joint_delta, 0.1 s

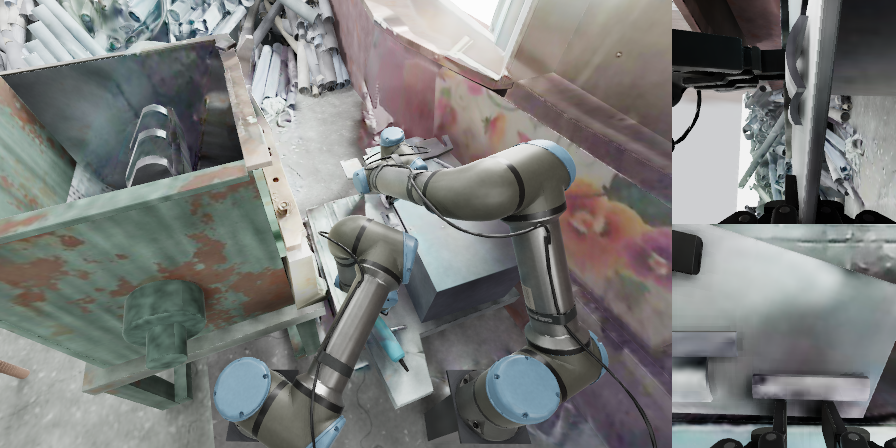R joints -64 -132 -82 -56 84 -82, 708 -112 8, 5 -7 -100, 95 30 2, 26. L joints -119 -169 -94 86 125 90, 607 -34 -12, 100 8 4, 4 -3 -100, 7. Camera -127 66 920, 62 3 -79, 1 -100 -3

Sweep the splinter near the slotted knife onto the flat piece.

R507503497501501507501 L500500500500500500493
